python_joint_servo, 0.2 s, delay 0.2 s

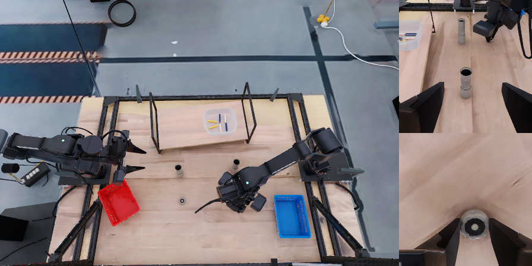R joints 19 110 69 -48 2 -34, -104 -139 17, 1 1 -100, 60 80 1, 25. L joints -9 25 29 -32 -7 -5, -15 226 204, 1 -89 -46, -100 0 -1, 53. Camera -305 19 1005, 44 0 -90, -2 -100 -1
right.servo_j([0.334, 1.914, 1.207, -0.846, 0.029, -0.594])
right.gripper.move(0.025)
left.servo_j([-0.148, 0.431, 0.505, -0.553, -0.130, -0.084])
left.gripper.move(0.053)

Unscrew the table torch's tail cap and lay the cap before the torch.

right.servo_j([0.334, 1.916, 1.202, -0.839, 0.029, -0.594])
right.gripper.move(0.042)
left.gripper.move(0.054)
